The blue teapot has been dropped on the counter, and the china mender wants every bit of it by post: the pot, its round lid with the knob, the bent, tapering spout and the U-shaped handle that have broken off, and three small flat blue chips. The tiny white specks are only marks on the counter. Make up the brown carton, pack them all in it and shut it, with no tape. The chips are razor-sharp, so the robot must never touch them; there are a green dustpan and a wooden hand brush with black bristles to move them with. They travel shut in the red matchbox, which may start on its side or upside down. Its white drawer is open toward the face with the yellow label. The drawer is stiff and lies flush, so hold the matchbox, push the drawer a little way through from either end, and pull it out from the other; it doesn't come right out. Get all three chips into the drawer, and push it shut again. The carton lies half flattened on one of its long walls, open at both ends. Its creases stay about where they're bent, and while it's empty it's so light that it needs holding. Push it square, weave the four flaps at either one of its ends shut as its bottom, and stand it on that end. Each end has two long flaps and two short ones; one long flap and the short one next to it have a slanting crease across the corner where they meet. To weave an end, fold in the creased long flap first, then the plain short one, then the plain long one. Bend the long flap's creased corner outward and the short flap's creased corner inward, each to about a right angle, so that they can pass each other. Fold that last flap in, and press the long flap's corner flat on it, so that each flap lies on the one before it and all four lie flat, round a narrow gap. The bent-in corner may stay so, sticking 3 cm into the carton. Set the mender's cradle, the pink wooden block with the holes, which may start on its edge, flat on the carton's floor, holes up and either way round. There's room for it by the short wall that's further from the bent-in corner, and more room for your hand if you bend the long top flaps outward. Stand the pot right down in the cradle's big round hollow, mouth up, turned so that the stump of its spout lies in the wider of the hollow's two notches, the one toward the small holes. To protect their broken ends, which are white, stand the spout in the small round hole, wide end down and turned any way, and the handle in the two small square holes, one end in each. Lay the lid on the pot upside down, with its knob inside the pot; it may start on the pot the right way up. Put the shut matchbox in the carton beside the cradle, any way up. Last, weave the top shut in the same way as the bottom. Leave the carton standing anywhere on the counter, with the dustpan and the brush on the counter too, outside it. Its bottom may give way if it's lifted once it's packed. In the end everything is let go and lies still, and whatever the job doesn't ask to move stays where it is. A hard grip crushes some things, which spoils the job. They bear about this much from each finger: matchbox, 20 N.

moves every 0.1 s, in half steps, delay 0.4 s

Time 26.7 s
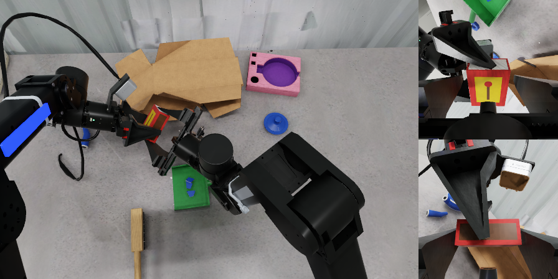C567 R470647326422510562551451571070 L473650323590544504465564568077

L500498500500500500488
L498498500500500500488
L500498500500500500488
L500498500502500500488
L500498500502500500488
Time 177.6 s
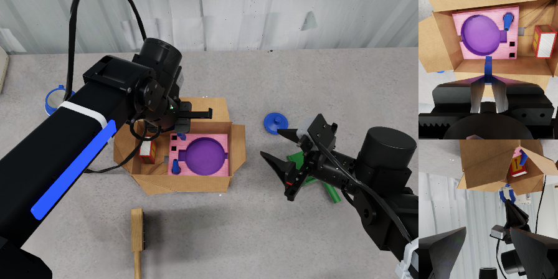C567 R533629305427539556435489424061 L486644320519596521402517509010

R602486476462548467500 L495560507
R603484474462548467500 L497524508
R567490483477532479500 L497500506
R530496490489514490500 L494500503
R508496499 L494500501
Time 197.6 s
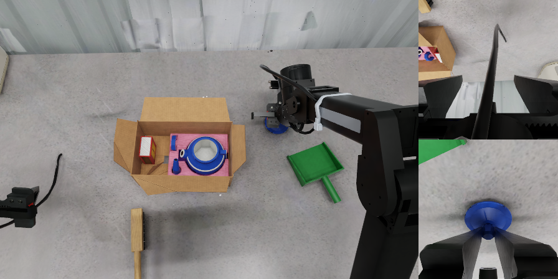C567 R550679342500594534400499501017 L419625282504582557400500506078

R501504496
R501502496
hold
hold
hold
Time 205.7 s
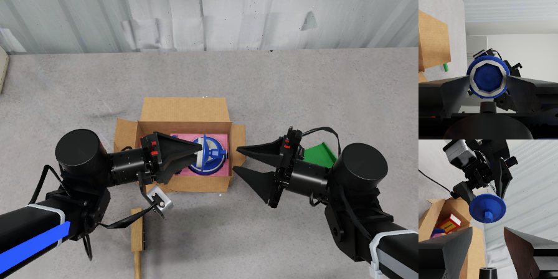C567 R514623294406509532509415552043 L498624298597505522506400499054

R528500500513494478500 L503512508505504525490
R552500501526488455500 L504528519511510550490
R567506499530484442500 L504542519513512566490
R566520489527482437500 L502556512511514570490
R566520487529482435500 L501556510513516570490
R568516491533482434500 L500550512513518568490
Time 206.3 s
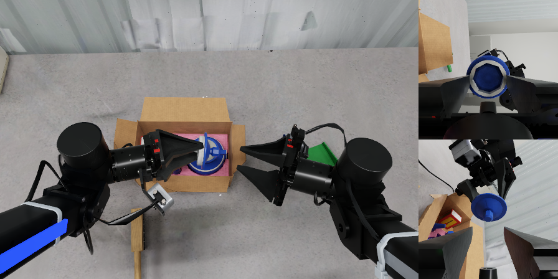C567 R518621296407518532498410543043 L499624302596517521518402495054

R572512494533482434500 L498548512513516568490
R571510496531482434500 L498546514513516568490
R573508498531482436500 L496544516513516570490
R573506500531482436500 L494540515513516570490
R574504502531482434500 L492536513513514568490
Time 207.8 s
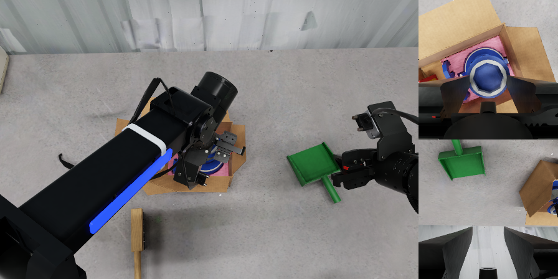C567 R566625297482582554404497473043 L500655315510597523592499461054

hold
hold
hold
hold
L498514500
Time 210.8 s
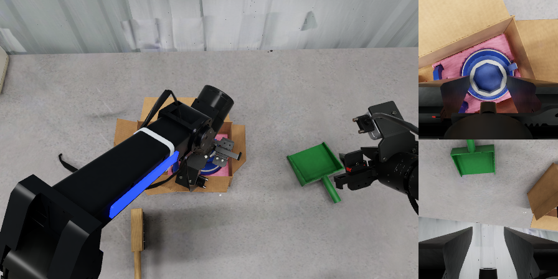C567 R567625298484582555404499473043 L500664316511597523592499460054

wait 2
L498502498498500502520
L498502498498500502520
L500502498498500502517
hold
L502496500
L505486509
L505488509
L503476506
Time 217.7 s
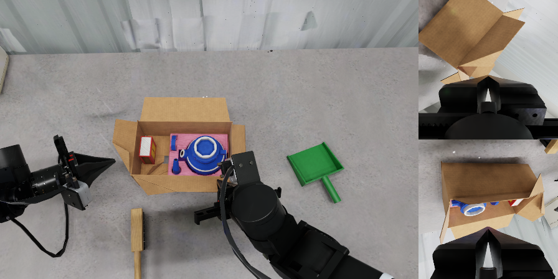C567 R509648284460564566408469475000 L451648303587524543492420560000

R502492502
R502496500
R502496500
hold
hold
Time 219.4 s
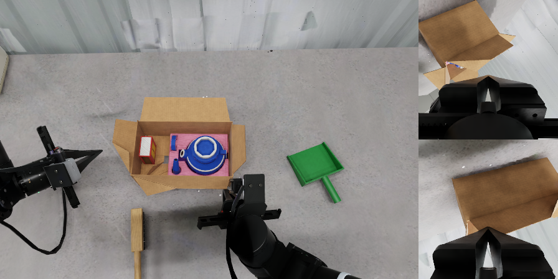C567 R510653289467557575408464487000 L444645308577532554468446578000

R495508548492512497500 L448490529440452484500
R495510536484522496500 L464496515461468491500
R500512526478532495500 L483506504480484497500
R504516519475536494500 L492508501494494501500
R506520513473538492500 L493502505
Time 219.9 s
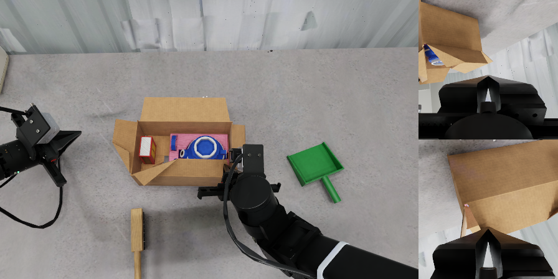C567 R510652301469560574407465489000 L433640315561551560435489575000

R506534515480528495500 L493502505
R508548517488518496500 L493502505
R507538511494508497500 L495500505
R505518505 L495498503
R508480487
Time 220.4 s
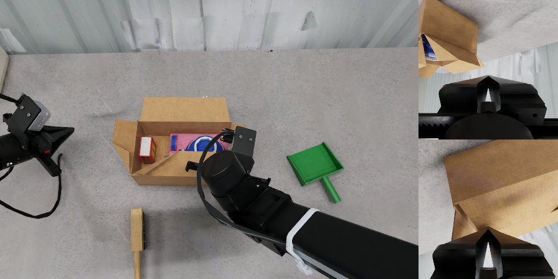C567 R509655307490573567406470518000 L431640316557557559428502569000

R512454473
R534432474508490501500
R557428482514478502500
R576424492524462503500
R577416498531450506500
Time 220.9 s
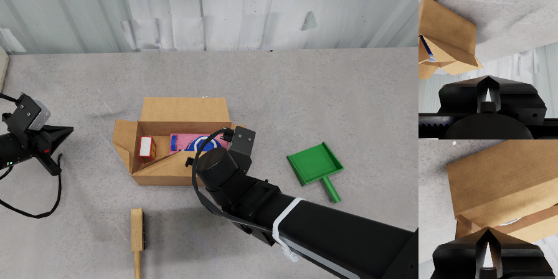C567 R510655307492574567407470522000 L430640317557557559427501569000

R556484504528456504500
R528552504520466501500
R493578523508478501500
R473552553510490503500
R455506548511494506500
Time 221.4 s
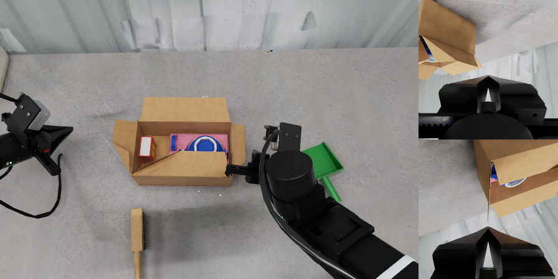C567 R528640305474560575407464496000 L430640317556557559427501569000

R450474527510496503500
R446468515508498503500
R447482507
R447498505
R445506505
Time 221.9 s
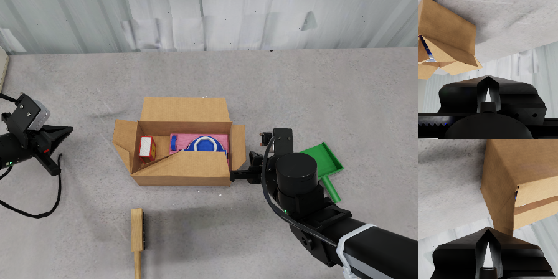C567 R524653309467560573407465487000 L430640317556557559427501569000

R449518503
R451524503
R459532503
R465538503
R477522503
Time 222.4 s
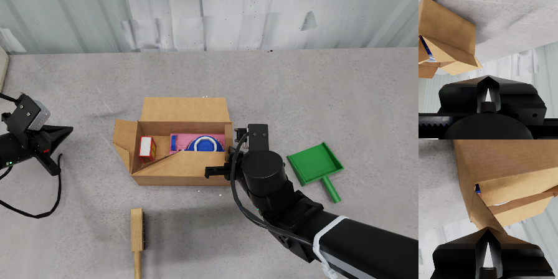C567 R511653310468559574407466486000 L430640317556557559427501569000

R486506502
R506480489
R521460479
R546464504510478501500
R564486533520456501500
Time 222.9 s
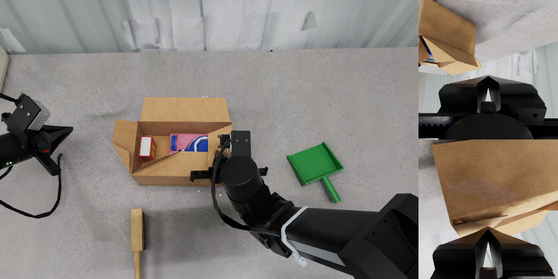C567 R506659311468558575407466487000 L430640317556557559427501569000

R574496561530436500500
R569488574540424501500
R546490577544420502500
R522494572546420500500
R487508563544420502500
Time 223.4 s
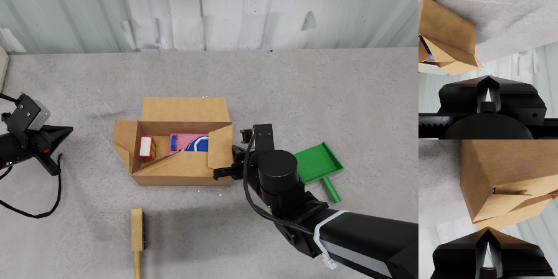C567 R518654314457553573410466472000 L430640317556557559427501569000

R468520558540422501500
R453526546538424503500
R452524538536426503500
R438526528522450503500
R421530519508476503500
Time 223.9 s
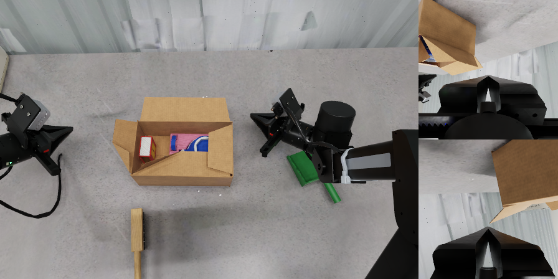C567 R525656336418531548446484417000 L430640317556557559427501569000

R441506500501482504500
R475476491499482504500
R504464488499470504500
R502468484499460504500
R500478472495454503500
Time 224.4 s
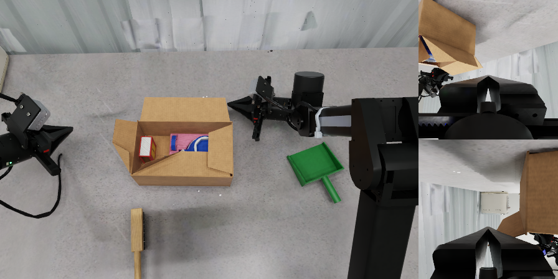C567 R511662343406525522477499403000 L430640317556557559427501569000

R499486462491454505500
R500478441491470507500
R498468425491486509500
R497472433496498501500
R494476443501500496500
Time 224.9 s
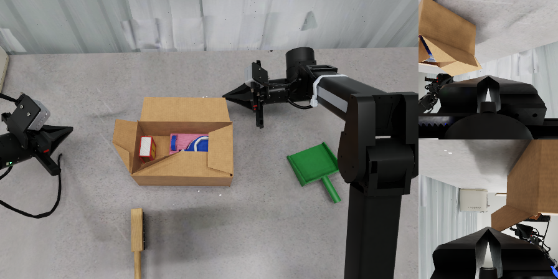C567 R511655345404527500500502400000 L430640317556557559427501569000

R495496451500500482500
R494508455500500472500
R496524457497500475500
R496534457496502481500
R497544465495502475500
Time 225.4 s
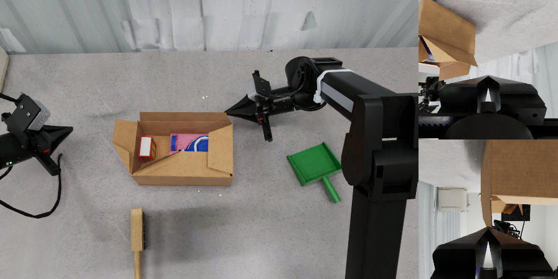C567 R512650330405530491510501400000 L430640317556557559427501569000

R497542475497500463500
R500526488497500475500
R501516490495502489500
R523486495492502497500
R545462498492502497500
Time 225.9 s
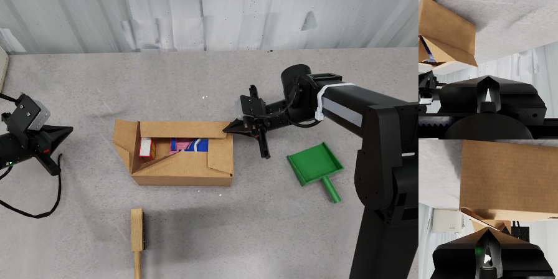C567 R511656322415553492510502401000 L430640317556557559427501569000

R537464497494500501500
R515478496
R497494492495498505500
R495496495495500505500
R495496495495500505500
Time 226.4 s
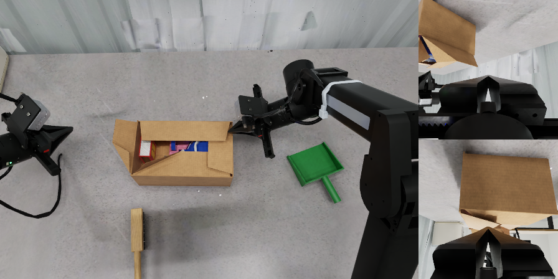C567 R517653322419558493508501400000 L430640317556557559427501569000

R495496495495500505500
R495496495
R496496497
hold
hold
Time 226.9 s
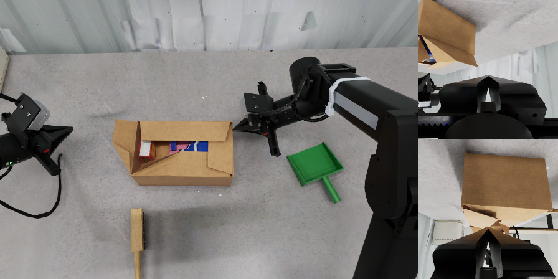C567 R517653322419558492509500400000 L430640317556557559427501569000

hold
hold
R532482484497526494540 L526524504500524500500
R567464469492552487540 L550546505500546500500
R591450470492570483540 L568560501498556498500
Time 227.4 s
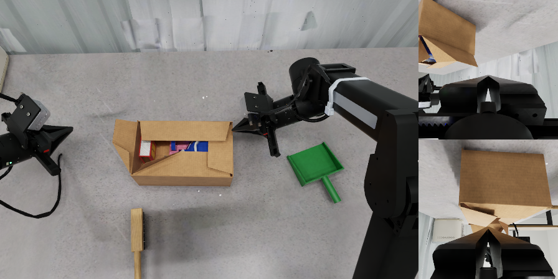C567 R516652321418556491509499400000 L430640317556557559427501569000

R594452477493574481540 L569556497498554498500
R593458472489574480540 L566548507500534498500
R593456470489574480535 L565546513500514498500
R595456467488574482518 L557514510
R598456465488576482507 L546488502
R598458463486576482500 L541476497
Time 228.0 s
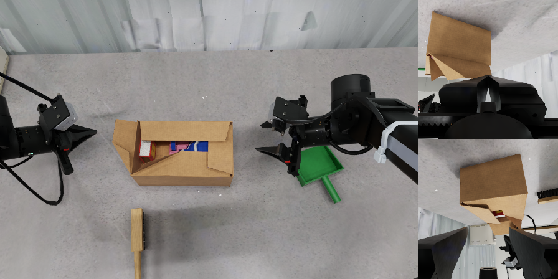C567 R531643312426564520468493405065 L440651319571558539452500588000

R598458461486576482500 L545476498
R599458457486576482500 L551490495
R601458455486576482500 L555496495
R566474473492550487500 L555510497
R533488492497524492500 L553518497
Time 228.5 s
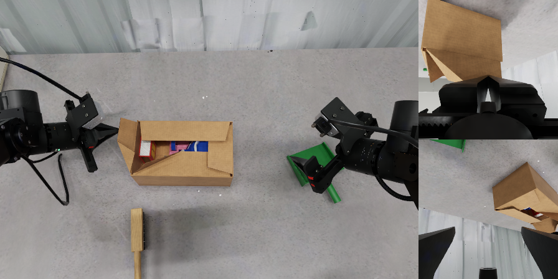C567 R552631304456575549422494438091 L452651321573558537456499590000

R512496502501508496500 L547530498
R509494505503504496500 L540538499
R509492505505502495500 L530548500
R509492507505502495500 L524554499
R509492507505502497500 L514540498
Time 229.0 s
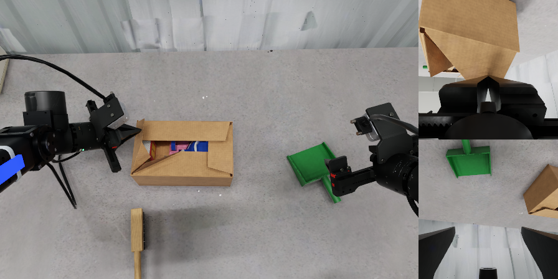C567 R566625297481582553404497471091 L464651320573558537456499590000

R505494505 L506524497
R504498503 L486490486
L471470476
L475440462
L488420452
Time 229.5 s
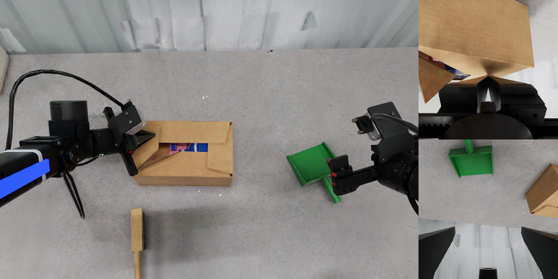C567 R566625297483582554404498472091 L470658321573557537456499590000

L507410434
L513410421
L513460419504502517500
L513510423513500540500
L509556437517496555500
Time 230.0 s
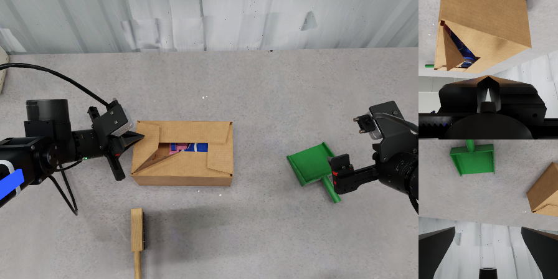C567 R567624298483582555404499473091 L466644313572558538454498589000

L504566454522494558500
L513568492515496536500
L524564519508496515500
L509532538506498503500
L491504539
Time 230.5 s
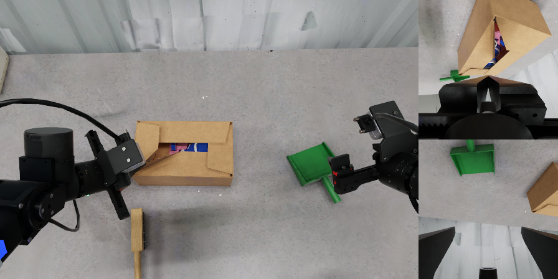C567 R567624298483582555404499473091 L469644296557571542457481589000

L482488546
L482494540
L485508532
L485516532
L490526527
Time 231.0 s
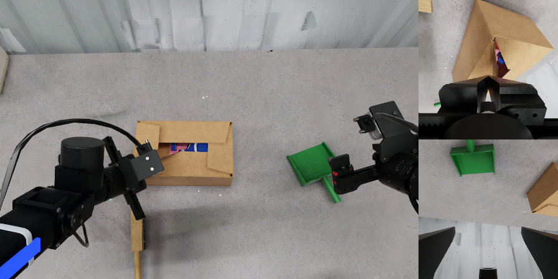C567 R567624298483582555404499473091 L469654302547575547458471586000

L493532523
L496520514
L499506508
L485472490
L473444476
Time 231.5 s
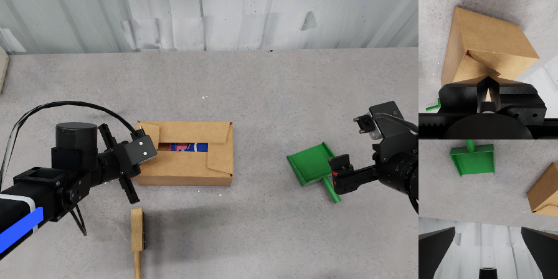C567 R567625298483582555404499473091 L466659309548575546459473587000

L479454479
L494486485
L503506490
L505502495
L505500497
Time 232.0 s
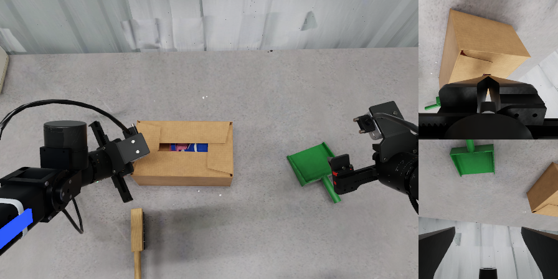C567 R567625298483582555404499473091 L462652308547574549458470586000

L503500496
hold
hold
hold
hold
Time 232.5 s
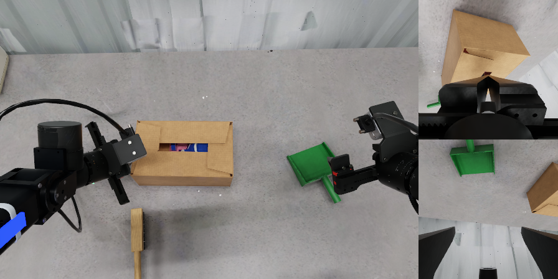C567 R567625298483582555404499473091 L463652307548574547459472587000

L464476481495476495540
L428454462489450490540
L406442453486434488540
L404446451484430488540
L404450447482430487540
L405450445482430487534
L403450444482430485518
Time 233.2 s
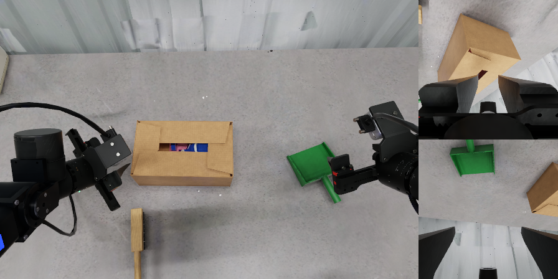C567 R567625298483582555404499473091 L455646302542574553443476579037

L403448444482432485507
L404444447484432488500
L405444445484432488500
L440466464489456492500
L476488483494480497500
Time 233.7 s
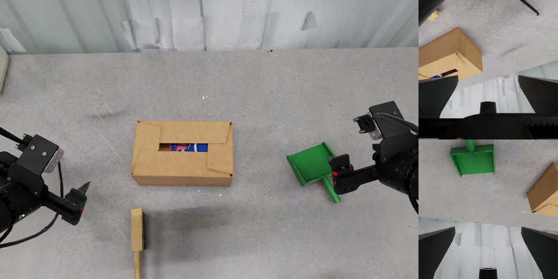C567 R567625298483582555404499473091 L433633290520577560409492540091

L495498495498494502500
L494496501
L494496501
L494496501
L496496501
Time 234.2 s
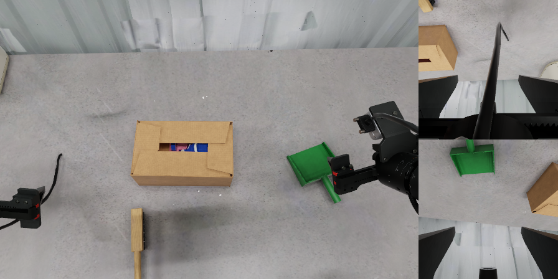C567 R567625298483582555404499473091 L419625282505582558400501507092

L498496502
L498496502
L498498502
hold
hold
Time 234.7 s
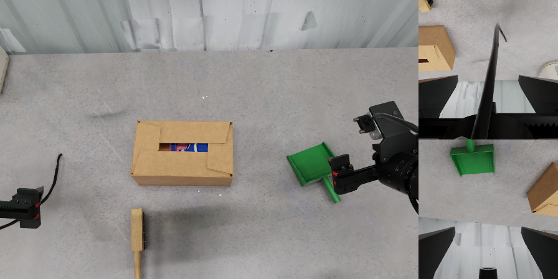C567 R567625298483582555404499473091 L419625282503582558400500506092

hold
hold
hold
hold
hold
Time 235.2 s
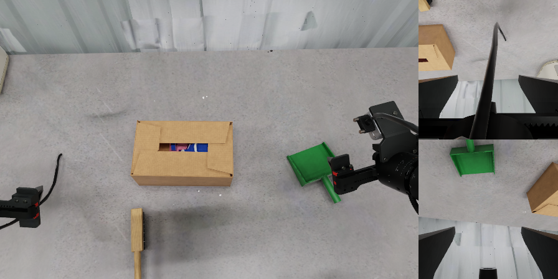C567 R567625298483582555404499473091 L419624282503581558400500506092

hold
hold
hold
hold
hold
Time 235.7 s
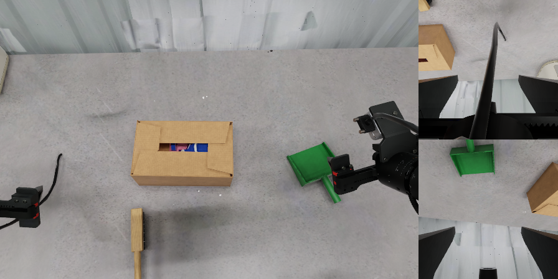C567 R567625298483582555404499473091 L419624282503581558400500506092

hold
hold
hold
hold
hold
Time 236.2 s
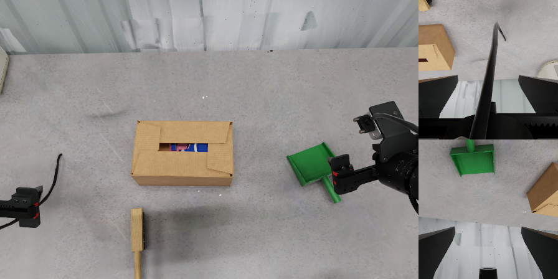C567 R567625298483582555404499473091 L419624282503581558400500506092

done
